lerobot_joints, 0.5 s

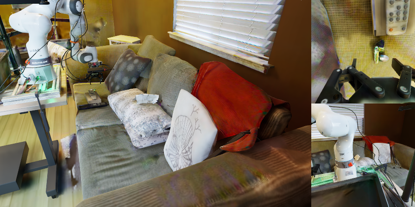R joints 47 62 2 -117 20 180 -60, 327 368 -300, -3 5 -100, -100 3 3, 82. Camera 194 -1394 424, 33 81 -48, 92 -38 0
{"j1.pos": 47.3, "j2.pos": 61.8, "j3.pos": 2.5, "j4.pos": -117.0, "j5.pos": 19.9, "j6.pos": 179.9, "j7.pos": -60.0, "grip.pos": 93}

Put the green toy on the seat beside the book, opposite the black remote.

{"j1.pos": 44.7, "j2.pos": 41.9, "j3.pos": 1.2, "j4.pos": -131.8, "j5.pos": 19.1, "j6.pos": 172.0, "j7.pos": -61.7, "grip.pos": 100}
